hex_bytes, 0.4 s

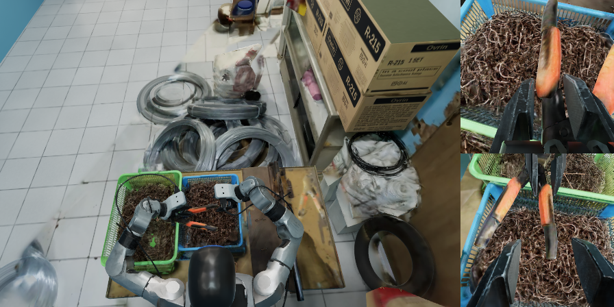R -74 887 397, -76 64 -7, -17 -10 98, 44. L -174 931 388, 74 64 21, 30 -3 -95, 23. Camera 1057, -2 82 57, 100 3 0

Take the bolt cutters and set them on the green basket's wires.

73C7E972A7578898E37137B976C76792E7ED70BFFF
